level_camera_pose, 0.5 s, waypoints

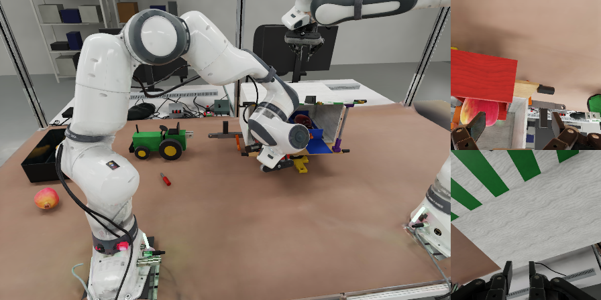R 320 241 1101, 19 87 46, -93 1 36, 22. L 142 557 914, -19 59 79, -96 8 -29, 84. Camera 723, 0 53 85, 100 -1 0
R580560525519587546407501536022 L536639479481559579404508471084

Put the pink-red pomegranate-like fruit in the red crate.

L476639468446570547440507420084
